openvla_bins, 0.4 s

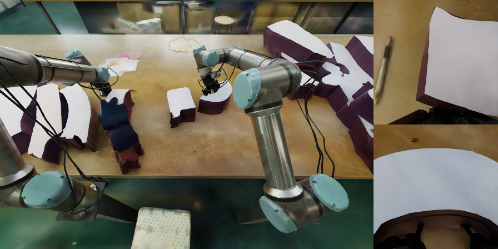R 179 -185 1022, 36 77 53, -65 61 -45, 56. L -498 -183 1015, 26 56 79, 5 81 -59, 0. Camera 763, 0 -59 -81

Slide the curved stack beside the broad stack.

190 156 107 127 111 105 162 176 122 133 128 146 154 0
